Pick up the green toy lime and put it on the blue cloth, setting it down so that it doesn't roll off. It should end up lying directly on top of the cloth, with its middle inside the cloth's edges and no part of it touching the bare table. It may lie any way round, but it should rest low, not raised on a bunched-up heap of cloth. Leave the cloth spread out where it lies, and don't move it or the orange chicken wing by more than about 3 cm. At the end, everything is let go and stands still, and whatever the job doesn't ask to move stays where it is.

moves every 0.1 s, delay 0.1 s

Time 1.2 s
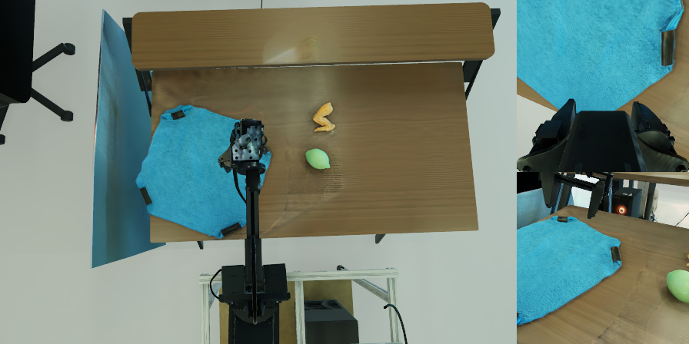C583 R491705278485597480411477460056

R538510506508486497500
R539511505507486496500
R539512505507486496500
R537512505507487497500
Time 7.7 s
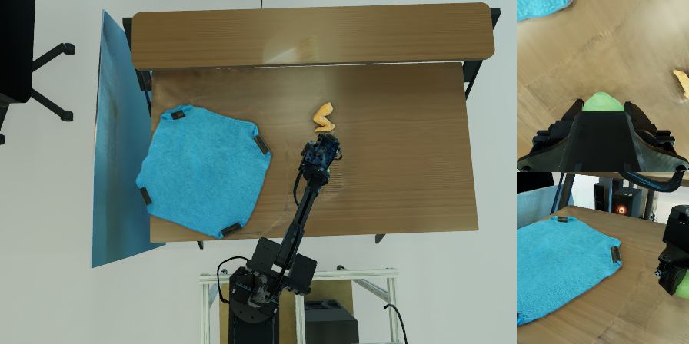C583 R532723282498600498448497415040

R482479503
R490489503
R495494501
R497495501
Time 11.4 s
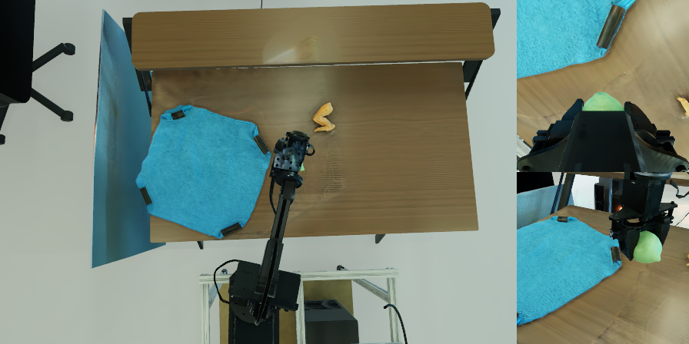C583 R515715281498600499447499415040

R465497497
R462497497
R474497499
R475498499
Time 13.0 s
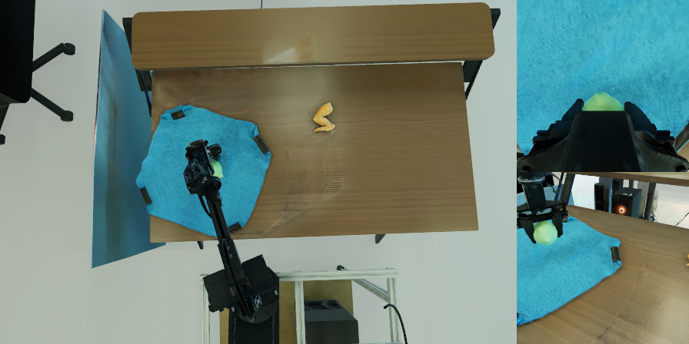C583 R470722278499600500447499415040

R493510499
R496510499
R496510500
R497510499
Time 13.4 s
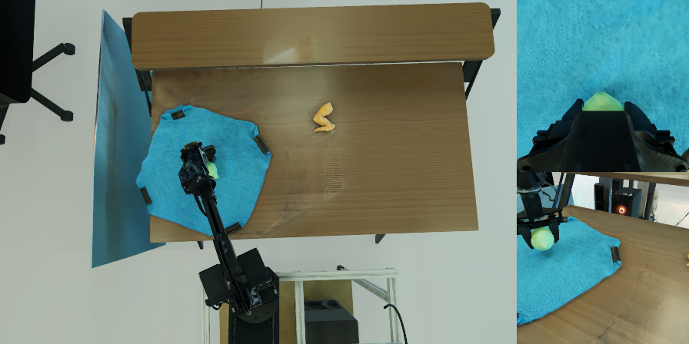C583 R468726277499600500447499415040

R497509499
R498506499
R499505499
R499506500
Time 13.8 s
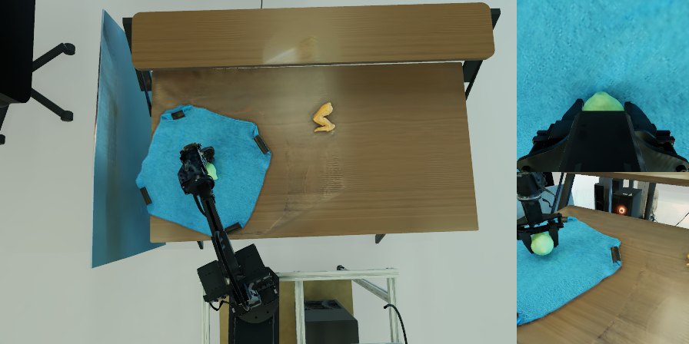C583 R467728277499600499448499415040

R500504501
R501502502
R501500502
hold
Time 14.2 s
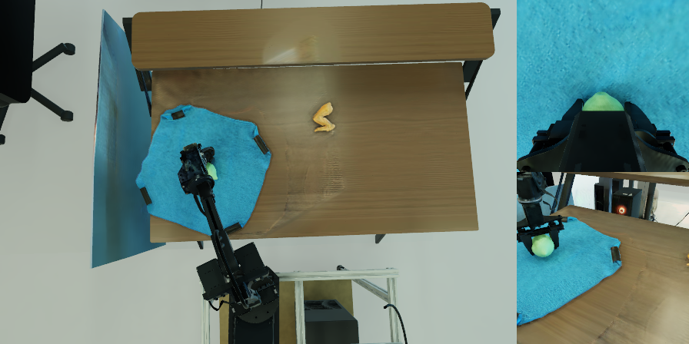C583 R467729277499600499448499415040

hold
hold
R500500501501500500517
R500501501500501500517
R500501501500500500514
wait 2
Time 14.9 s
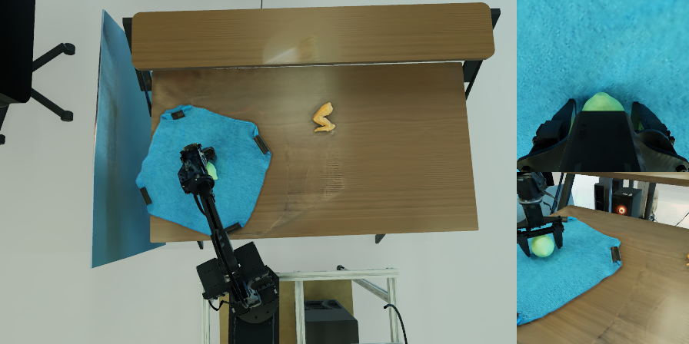C583 R467730277499600499448499415056

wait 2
R499493502501500500500
R499487503502500501500
R499476502
R499467502502500501500
R498457503503500501500
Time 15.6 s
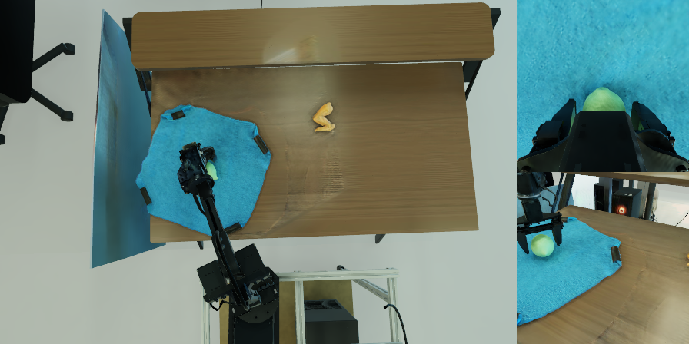C583 R467726277500600498448498415056

R499453501
R500458500
R500464500
R499475500
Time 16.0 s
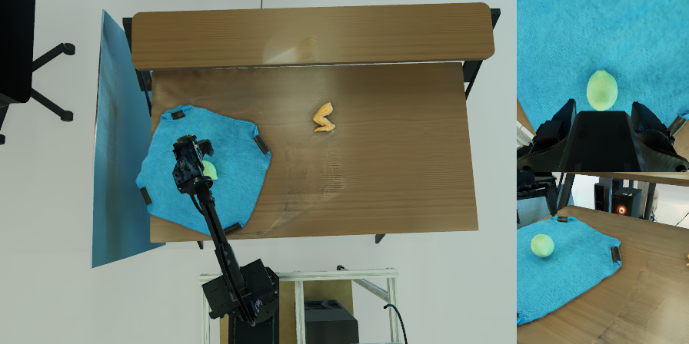C583 R467710278499600499448499415056

R499483500
R500493499
R501500499499500500500
R501502498
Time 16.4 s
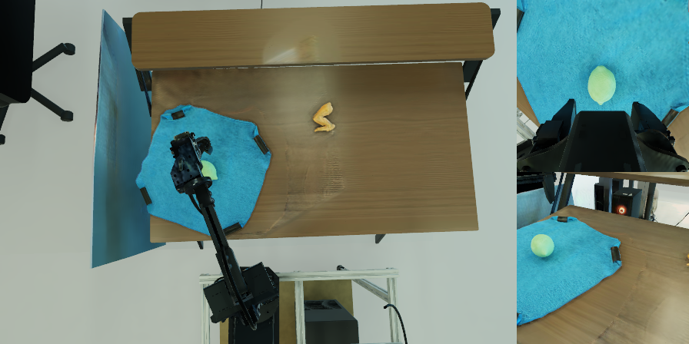C583 R467706278499600500448499415056

R500501498
hold
hold
hold
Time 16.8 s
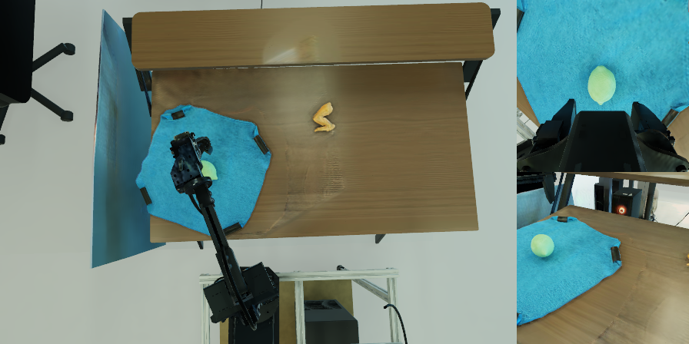C583 R467706278499600500448499415056

hold
hold
hold
hold
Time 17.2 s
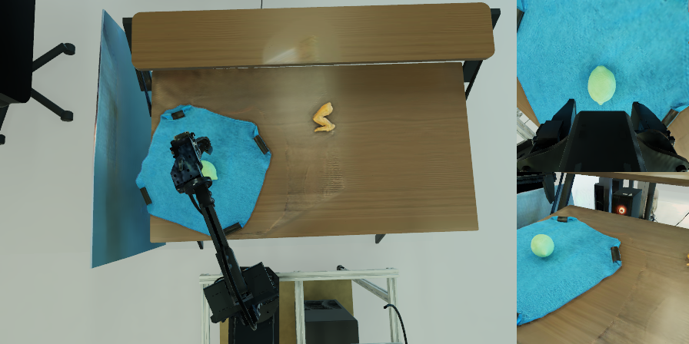C583 R467706278499600500448499415056

hold
hold
hold
hold
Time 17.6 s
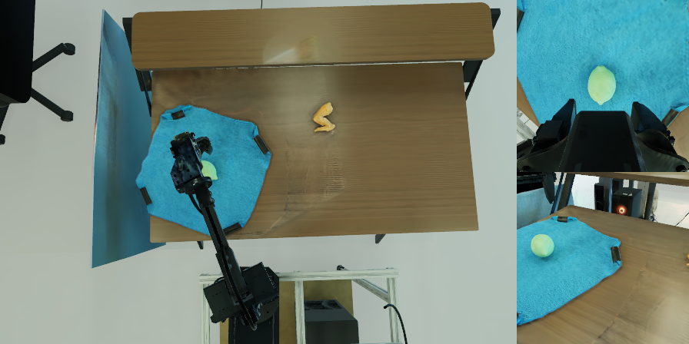C583 R467706278499600500448499415056

done
